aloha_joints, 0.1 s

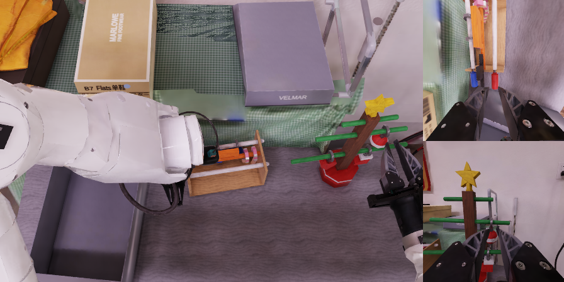R joints -96 10 37 -121 58 -54 -33, 395 -329 81, 98 18 -1, 18 -98 -1, 20. L joints -46 -81 60 -116 -107 35 -2, 372 84 19, 21 4 -98, -96 -16 -22, 25. Camera 24 3 876, 44 0 -90, 1 -100 0
[-0.806, -1.412, 1.042, -2.026, -1.865, 0.605, -0.028, 0.28, -1.683, 0.166, 0.644, -2.115, 1.021, -0.938, -0.581, 0.23]

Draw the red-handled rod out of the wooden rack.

[-0.787, -1.418, 1.046, -2.019, -1.863, 0.598, -0.015, 0.28, -1.682, 0.168, 0.644, -2.114, 1.024, -0.938, -0.580, 0.23]
